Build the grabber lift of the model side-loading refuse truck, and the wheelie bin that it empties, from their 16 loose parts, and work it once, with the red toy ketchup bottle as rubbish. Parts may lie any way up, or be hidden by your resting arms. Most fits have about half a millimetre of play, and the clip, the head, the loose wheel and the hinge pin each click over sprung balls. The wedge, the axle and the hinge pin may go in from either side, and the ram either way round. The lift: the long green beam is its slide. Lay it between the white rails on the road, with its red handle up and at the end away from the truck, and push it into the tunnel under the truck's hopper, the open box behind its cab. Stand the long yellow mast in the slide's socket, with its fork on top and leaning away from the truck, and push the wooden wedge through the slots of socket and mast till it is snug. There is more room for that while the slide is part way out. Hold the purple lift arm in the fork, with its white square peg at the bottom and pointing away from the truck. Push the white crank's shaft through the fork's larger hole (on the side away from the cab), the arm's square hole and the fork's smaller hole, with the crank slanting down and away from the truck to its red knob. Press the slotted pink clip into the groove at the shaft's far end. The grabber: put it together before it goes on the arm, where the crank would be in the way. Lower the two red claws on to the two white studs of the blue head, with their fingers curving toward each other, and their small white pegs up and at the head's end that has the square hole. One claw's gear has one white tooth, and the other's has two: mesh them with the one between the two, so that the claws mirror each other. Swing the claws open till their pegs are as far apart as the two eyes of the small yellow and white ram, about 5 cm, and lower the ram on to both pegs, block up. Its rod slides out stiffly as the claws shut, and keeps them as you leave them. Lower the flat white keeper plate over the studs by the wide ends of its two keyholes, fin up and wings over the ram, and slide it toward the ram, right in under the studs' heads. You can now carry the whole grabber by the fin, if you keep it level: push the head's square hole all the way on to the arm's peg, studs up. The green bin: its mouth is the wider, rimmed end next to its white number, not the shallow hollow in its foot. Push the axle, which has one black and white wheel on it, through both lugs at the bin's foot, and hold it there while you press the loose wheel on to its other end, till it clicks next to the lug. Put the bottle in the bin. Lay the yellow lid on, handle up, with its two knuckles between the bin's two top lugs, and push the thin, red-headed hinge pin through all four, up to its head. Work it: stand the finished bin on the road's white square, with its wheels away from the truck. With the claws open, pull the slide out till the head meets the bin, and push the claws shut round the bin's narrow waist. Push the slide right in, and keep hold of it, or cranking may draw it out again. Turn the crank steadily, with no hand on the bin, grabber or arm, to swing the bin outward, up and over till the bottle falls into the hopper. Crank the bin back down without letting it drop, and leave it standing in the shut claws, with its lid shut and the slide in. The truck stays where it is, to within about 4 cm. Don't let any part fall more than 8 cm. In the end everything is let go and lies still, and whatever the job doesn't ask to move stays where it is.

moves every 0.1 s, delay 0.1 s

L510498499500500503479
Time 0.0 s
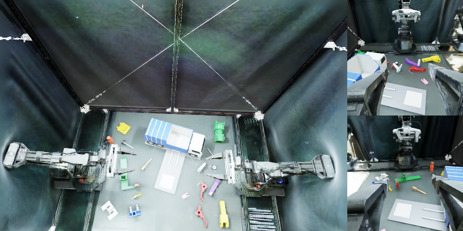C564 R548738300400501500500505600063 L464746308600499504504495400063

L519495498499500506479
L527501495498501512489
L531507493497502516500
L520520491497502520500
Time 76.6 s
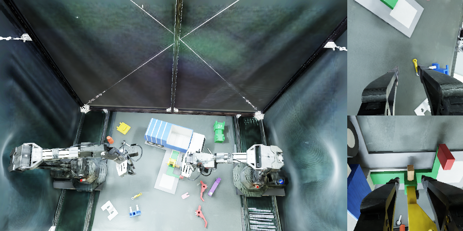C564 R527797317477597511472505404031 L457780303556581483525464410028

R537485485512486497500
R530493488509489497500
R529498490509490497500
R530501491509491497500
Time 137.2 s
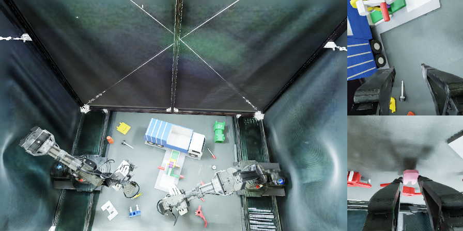C564 R529812274548585520460501592020 L459778305556576533460560430040

R494493503
R496497502
R499499501
hold
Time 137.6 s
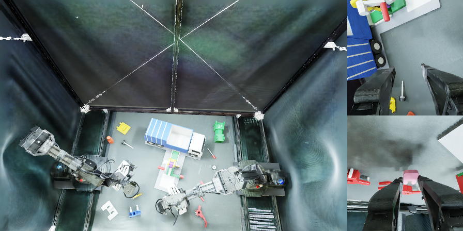C564 R528810275547586520460501592020 L459778305556576533460560430040

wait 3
R498495503500501502500
R497491506501501505500
R495486510501502512500
R496485512502504517500
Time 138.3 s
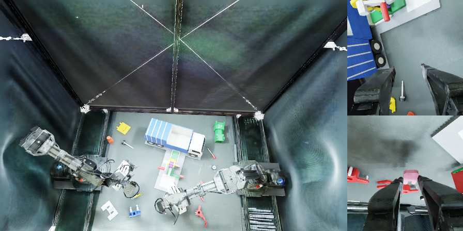C564 R526807276540589520460498592020 L459778305556576533460560430040

R496483514503505520500
R496485514503505520500
R496485514503504520500
R496486514503504520500
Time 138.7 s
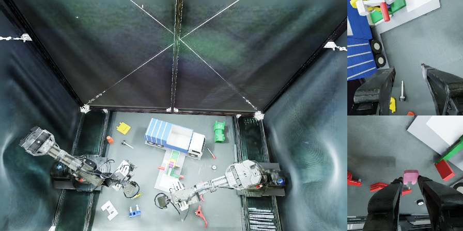C564 R523799281517596521467485593020 L459778305556576533460560430040

R496487515503505520500
R496487514502505520500
R496487515502504520500
R496488515503504520500
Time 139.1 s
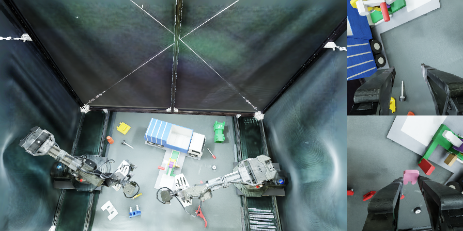C564 R521792285492597524478475594020 L459778305556576533460560430040

R495489515503504520500
R495489515503504520500
R495489514503504520500
R495490513503503519500
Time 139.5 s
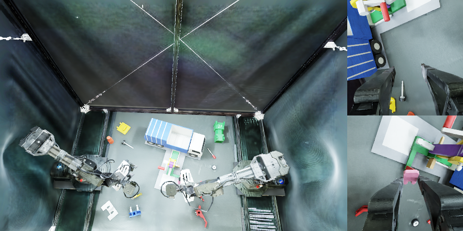C564 R518785291468590528492468594020 L459778305556576533460560430040

R495490512503503519500
R495491513503503519500
R495491513504502519500
R494492512504502519500
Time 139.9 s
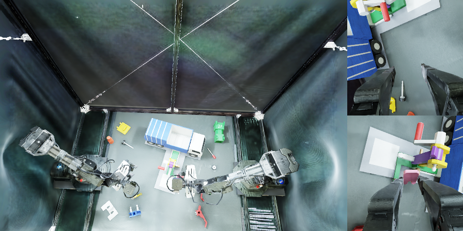C564 R516778297447578534507464593020 L459778305556576533460560430040

R494493512504502519500
R495494512504501518500
R495496511504501516500
R495498513505501515500
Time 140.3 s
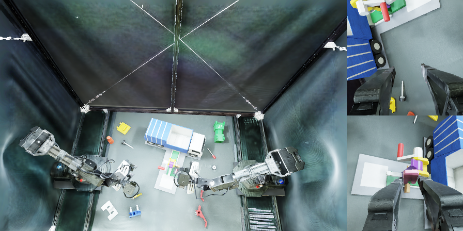C564 R514771302430560539521466591020 L459778305556576533460560430040

R497504512504501510500
R498509510504500505500
R499512509503500502500
R499513508502500502500
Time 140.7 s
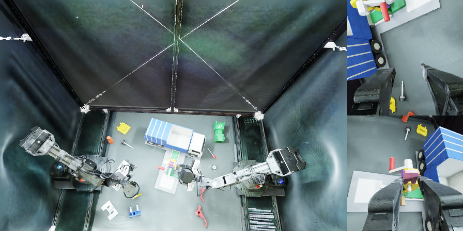C564 R512768305423549541527466590020 L459778305556576533460560430040

R499515508502500501500
R500516507501500500500
R501518504
R501518502501500497500
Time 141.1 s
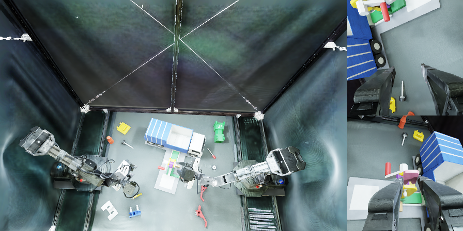C564 R512768308421545542529467590020 L459778305556576533460560430040

R502518500501500496500
R502518500501500496500
R502518501501501495500
R502518500500501496500
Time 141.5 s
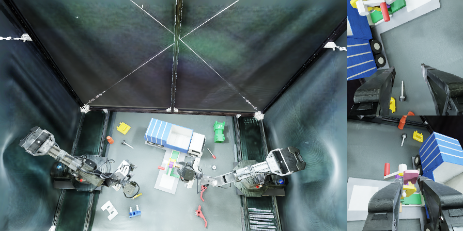C564 R512769308421545542529466590020 L459778305556576533460560430040

R501514500500500497500
R501509499
R500505499
hold
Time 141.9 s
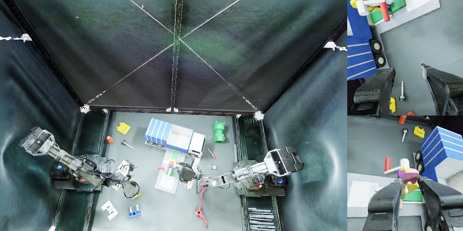C564 R512772308422547542528465590020 L459778305556576533460560430040

hold
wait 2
R499501499
R498501497501500499500
R498501497
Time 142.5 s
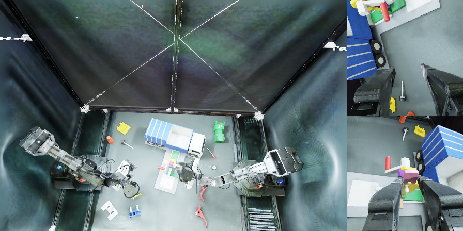C564 R512773308423547542528465590020 L459778305556576533460560430040

R498498497
R498498498
R498499499
R498501500
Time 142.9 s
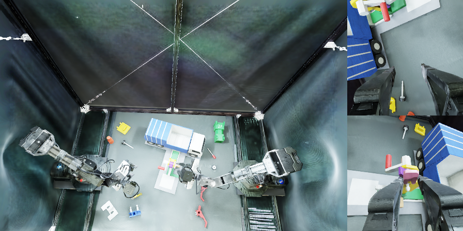C564 R512774308423548543527464589020 L459778305556576533460560430040

R499503501
R500502501
hold
hold
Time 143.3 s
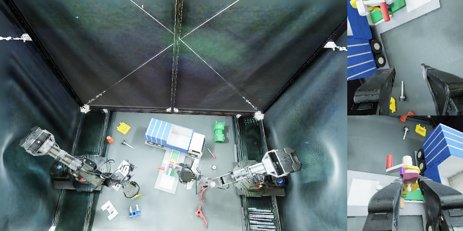C564 R512774307423547542527464589020 L459778305556576533460560430040

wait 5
R500501501
R500502501
R500502502
R500503502
R500503502
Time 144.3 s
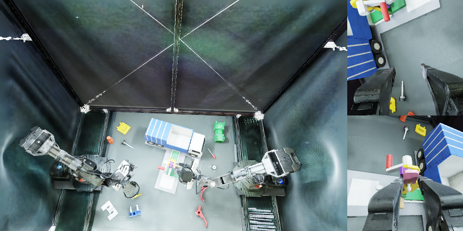C564 R512775308423547542527465590020 L459778305556576533460560430040

R500504502
R501505502
R501507503
R501506503
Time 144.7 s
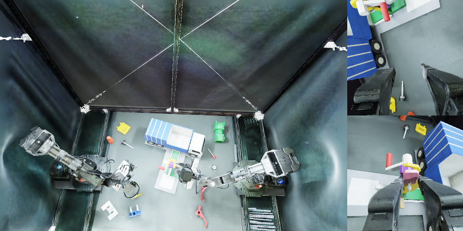C564 R512776308423547542527465590020 L459778305556576533460560430040

R501506504
R501504502
R500502501
hold
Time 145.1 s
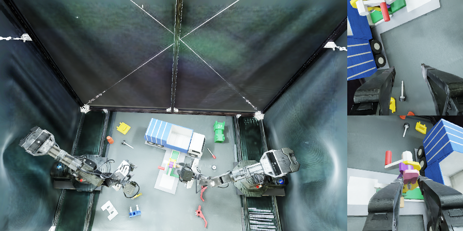C564 R512778309423547542527465590020 L459778305556576533460560430040

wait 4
R500501501
R500502501
R501503501
R501503502
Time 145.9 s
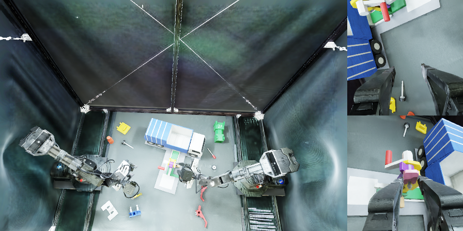C564 R512779309423547542527465590020 L459778305556576533460560430040

R501504502
R501504502
R501504501
R501503502
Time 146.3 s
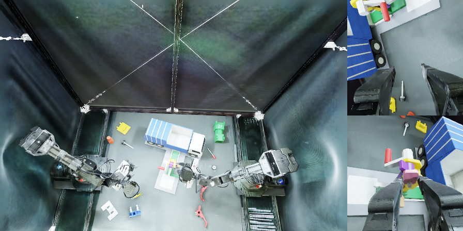C564 R512780309422547542527465590020 L459778305556576533460560430040

R501505502
R501507503
R502507503
R501503501
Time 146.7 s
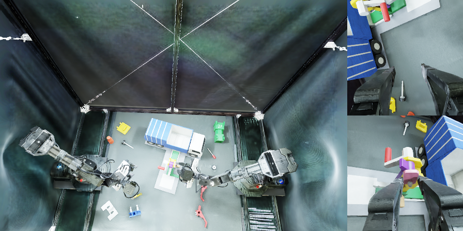C564 R512781310422547542527465590020 L459778305556576533460560430040

R502503501
R501503501
R501501501
R501500500
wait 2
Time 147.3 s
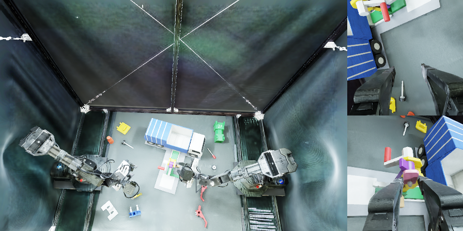C564 R512781310422547542527464589020 L459778305556576533460560430040

hold
hold
hold
hold
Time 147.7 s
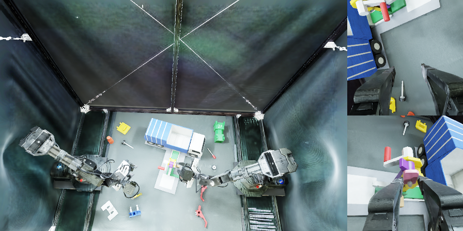C564 R513781310422547542527464589020 L459778305556576533460560430040

R500500500499500500522
R500500500499500500522
R500499501500500500514
hold
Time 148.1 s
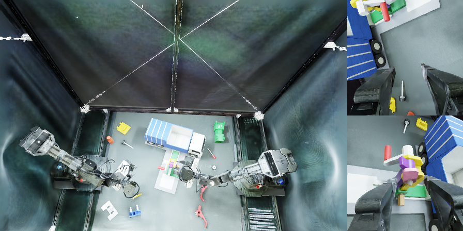C564 R513781310423548542527465590041 L459778305556576533460560430040

R499498500
R499498500
R499498500
R505495497 L500501493499498501500
R511491493501500501500 L501502486497496502500
R520487489 L502504475494491504500
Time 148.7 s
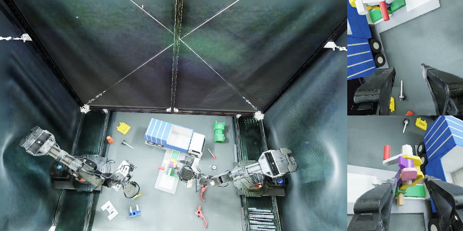C564 R514780310423548543528465589041 L458779303554577534461559429040

R525485483 L502505468491486505500
R532487483498499497500 L502506465489484507500
R536490484495499494500 L502507464489484507500
R539496487493499491500 L502508465489483507500
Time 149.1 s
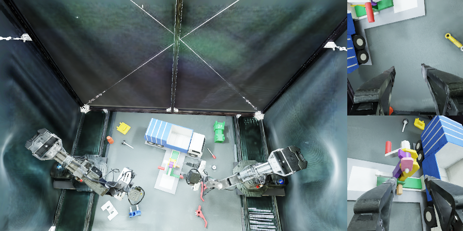C564 R524775305424550542526464590041 L459781292542585533472547416040

R542501488492499489500 L502508465489483507500
R543506490491499488500 L502507465489484507500
R543509491491499488500 L502507467489485507500
R532508493493499492500 L501504476492489505500
